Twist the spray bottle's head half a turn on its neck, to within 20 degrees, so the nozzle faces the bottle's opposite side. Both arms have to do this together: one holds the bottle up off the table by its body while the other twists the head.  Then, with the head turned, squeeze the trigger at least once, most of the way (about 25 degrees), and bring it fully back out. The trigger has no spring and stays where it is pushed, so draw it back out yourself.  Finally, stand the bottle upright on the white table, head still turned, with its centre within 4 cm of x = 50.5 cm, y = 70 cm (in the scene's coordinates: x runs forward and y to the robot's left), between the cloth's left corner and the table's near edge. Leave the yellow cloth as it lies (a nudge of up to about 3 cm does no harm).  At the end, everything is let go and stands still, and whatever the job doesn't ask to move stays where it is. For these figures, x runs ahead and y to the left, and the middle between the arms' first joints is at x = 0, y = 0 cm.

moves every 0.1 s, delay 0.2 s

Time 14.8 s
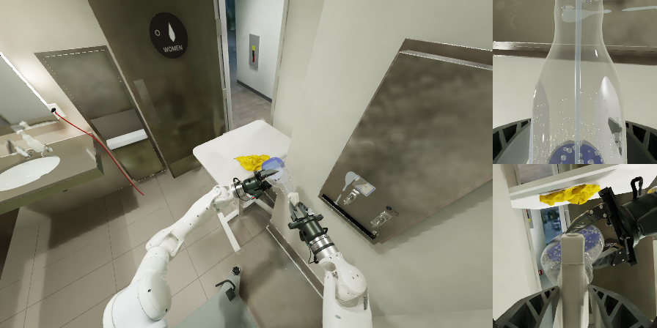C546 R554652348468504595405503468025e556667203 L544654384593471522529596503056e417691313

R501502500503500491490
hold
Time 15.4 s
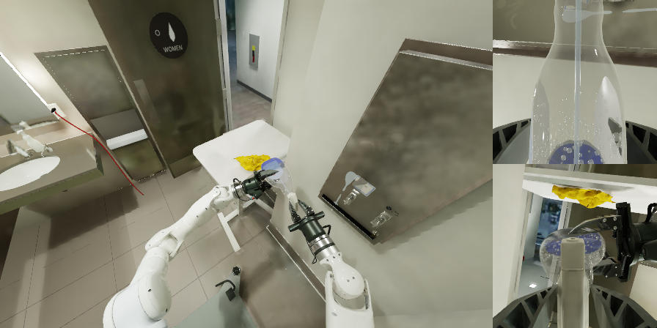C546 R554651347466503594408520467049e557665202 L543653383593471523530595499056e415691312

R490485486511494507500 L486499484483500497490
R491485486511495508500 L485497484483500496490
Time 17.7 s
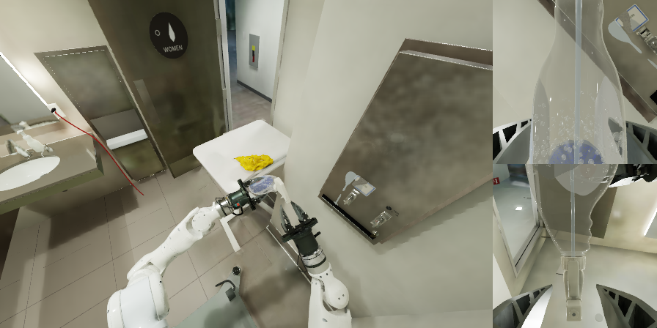C546 R541632331457451576411508455040e550681201 L526650366588479543545567441056e403702291

hold
hold
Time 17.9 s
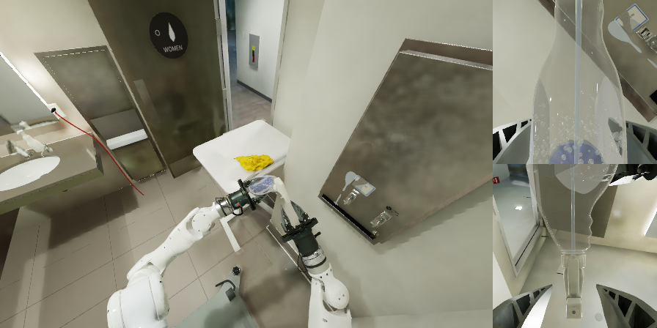C546 R541632331457451576411508455040e550681201 L526650366588480543545567441056e403702291

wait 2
R497500505499500500495
R494501510499500499495
R491501515499500498495
R491501516499500498495
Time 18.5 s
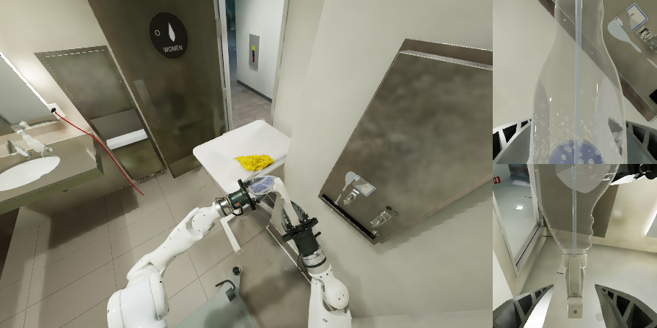C546 R540631332457452576411508455036e549681202 L526650366588480543545567441056e403702291

R493501512499500499495
R496500508500500499495
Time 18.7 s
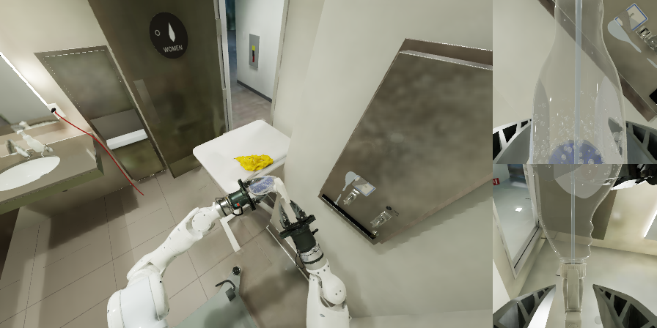C546 R539632336456452576411509455033e549680204 L526650366588480543545567441056e403702291

R497499507500500499495
R497499504500500500495
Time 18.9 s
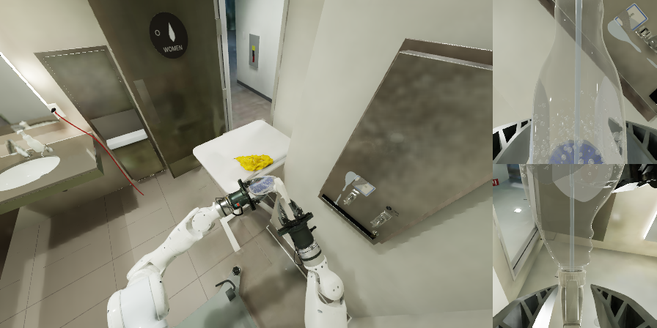C546 R538632337456453576411509455029e548680206 L526650366588480543545567441056e403702291

R498500502499500500495
R498501501499500500495
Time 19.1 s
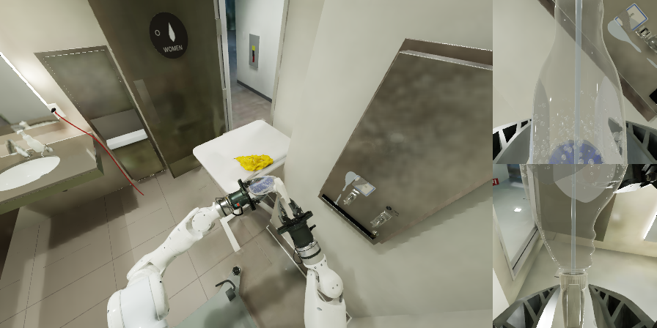C546 R538631338456452576411509455026e548680206 L526650366588480543545567441056e403702291

R498501501500500500495
R498501501500500499495
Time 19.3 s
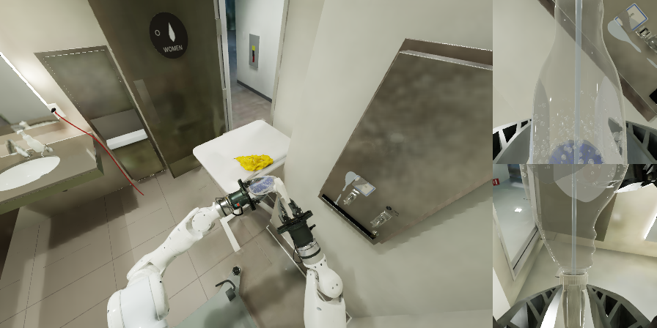C546 R538631338457453577411509455022e548680206 L526650366588480543545567441056e403702291

R498502501499500499495
R499502501499500500495
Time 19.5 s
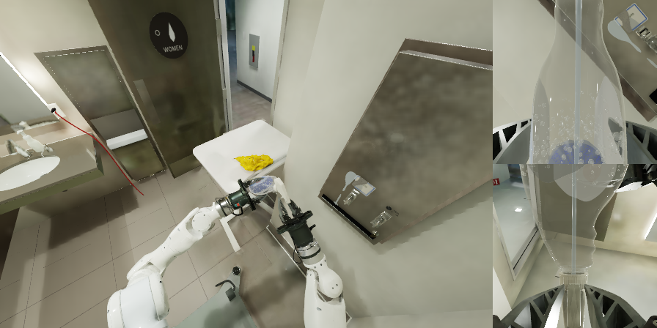C546 R538631338457452576411509455019e548680206 L526650366588480543545567441056e403702291

R499501501500500500495
R498501501500500500495
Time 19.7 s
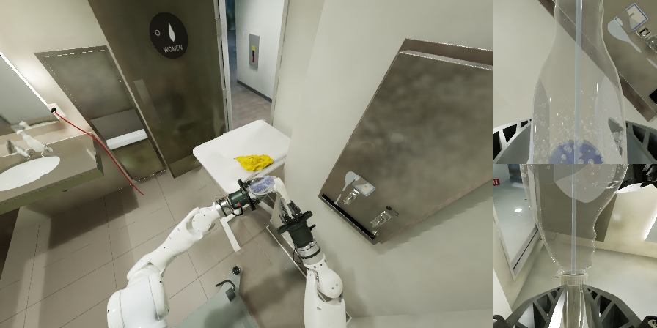C546 R538631338457453577411509455015e548680206 L526650366588480543545567441056e403702291

R498501501500500500495
R498501501500500500495
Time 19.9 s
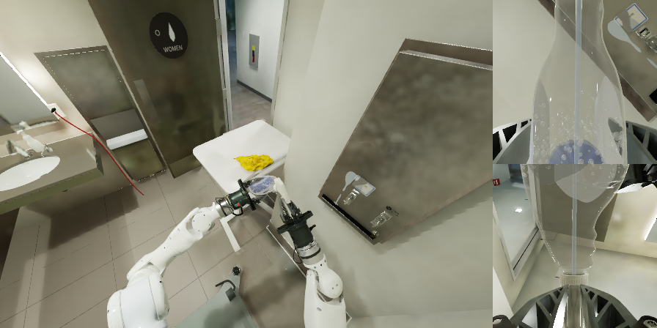C546 R538631338457453577411509455012e548680206 L526650366588480543545567441056e403702291

R498501501500500500495
R498501501499500500495
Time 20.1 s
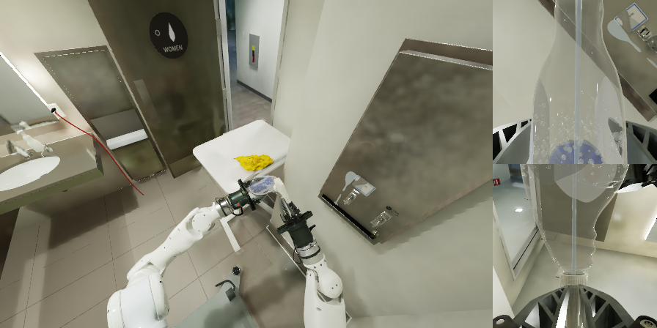C546 R538631338457453577411509456011e548680206 L526650366588480543545567441056e403702291

R498501501499499500495
R497497504500499499509
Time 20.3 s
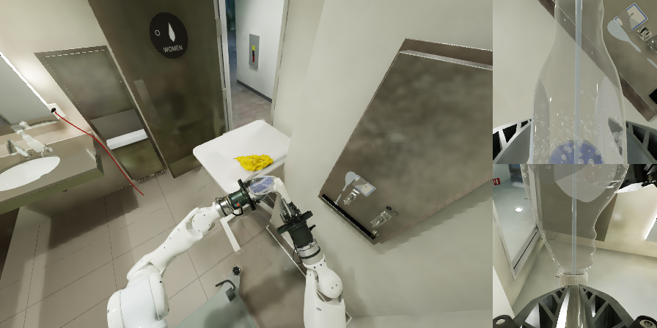C546 R538631338457452577411509456011e548680206 L526650366588480543545567441056e403702291

R495493507
R494491507
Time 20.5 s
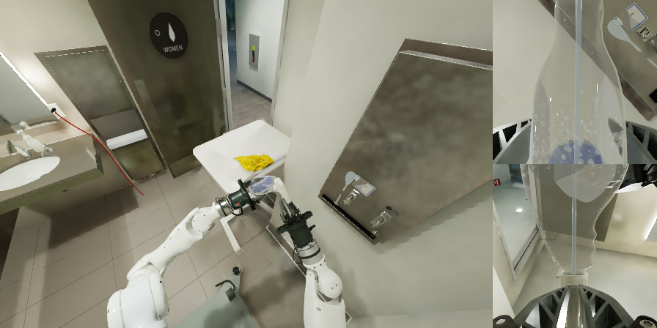C546 R538631338457453577411509455011e548679207 L526650367588480544545567441056e403702291

R495491505
R497495503
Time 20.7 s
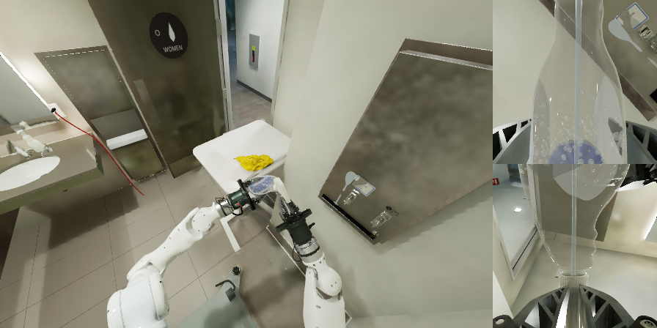C546 R537629340456453576411509455011e548679208 L526650367588480544545567441056e403702291

R498498502
R498498502
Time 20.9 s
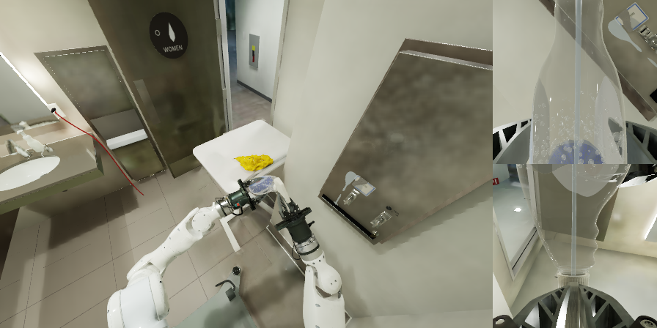C546 R536628340456453577411509455011e548678208 L526650367588480544545567441056e403702291

R498498501
R498499501
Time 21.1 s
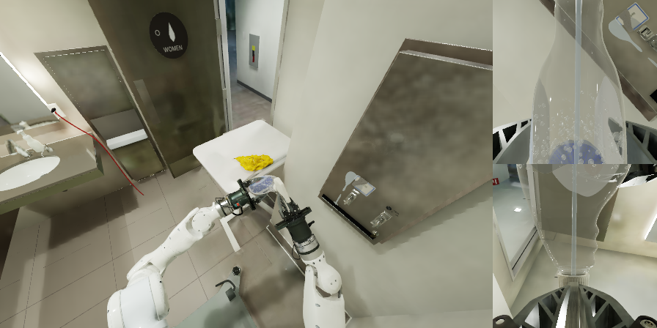C546 R536628340456453577411509455011e548678209 L526650367588480544545567441056e403702291

R498499501
R498499501
R498499501
R498499501
R498499501
R498499501
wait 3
R500503498
R502507496
R503509495
R502508496 L499499501
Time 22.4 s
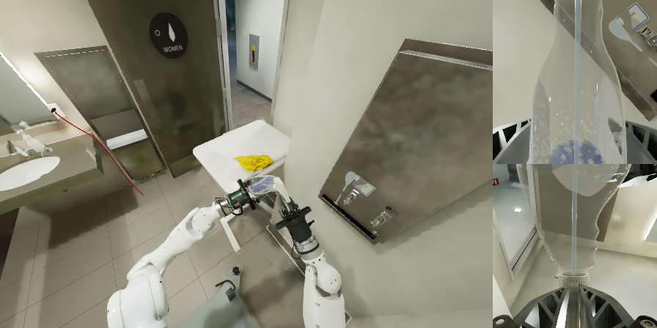C546 R536628340456453576411510455011e548678208 L527650366588480543545567440056e403702291

R502508495 L498497502
R503509494 L498497503
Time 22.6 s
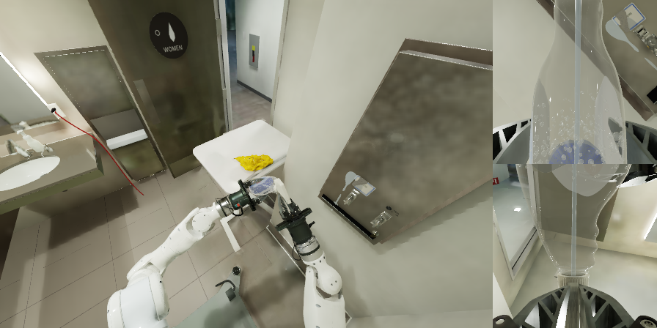C546 R537629339456453576411510455011e548679208 L527651366588480543544567440056e403702291

R505509494 L498498503
R505508495 L498498503
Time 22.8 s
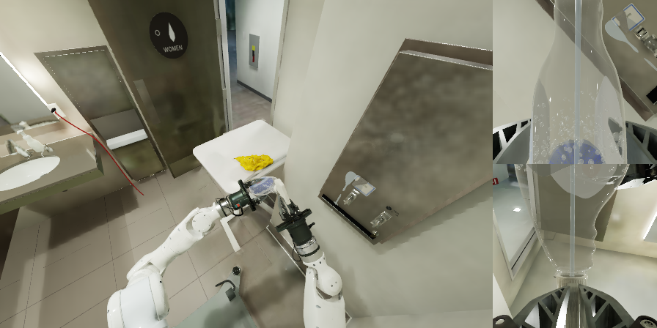C546 R537630338456453576411510455011e548679207 L527651366588480543544567440056e403702291

R504505497 L498498503
R503504498 L497498504
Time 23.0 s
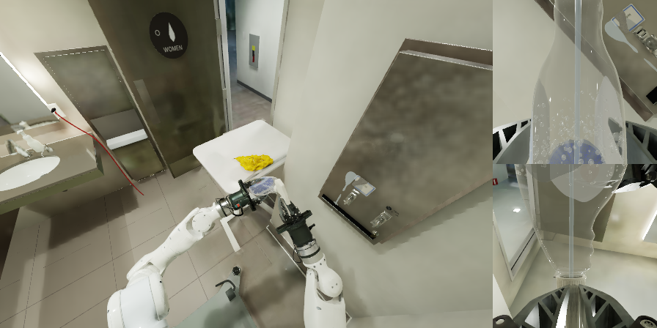C546 R537631338456453576411510455011e548679207 L527651366588480542544567440056e403702291

R503503498 L497498504
R503503498 L498498503
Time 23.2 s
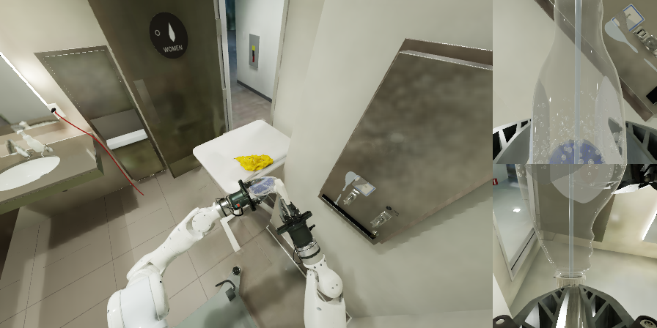C546 R537632338456453576411510455011e548680206 L527651366588480542544567440056e403702291

R503503499 L498499503
R503503499 L498499504
R503503499 L498499504
R503503499 L498499503
R503503499 L498499503
R503503499 L498499504
R503502499 L497498504
R502501500 L497498504
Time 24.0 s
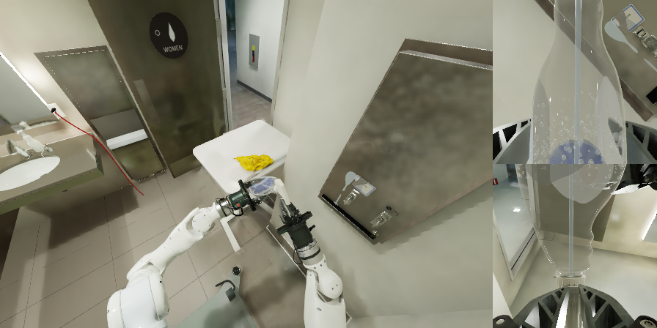C546 R537632337456453576411510455011e548680206 L527651366588480542544567440056e403702291

L498498503
L498498503
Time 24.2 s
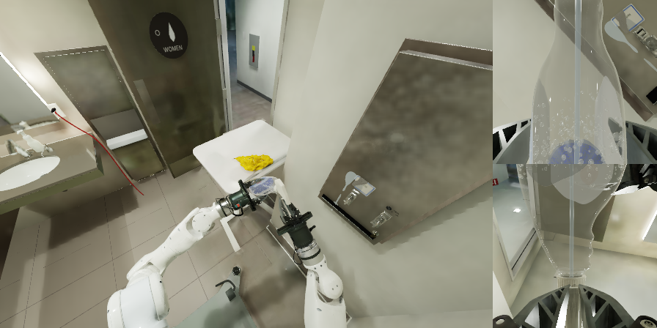C546 R538632337456453576411510455011e548680206 L527651366588480542544567440056e403702291

R502502498500500500539 L497498504
R504503496500500500539 L497498504
R507506490500501501526 L492499511498497498490
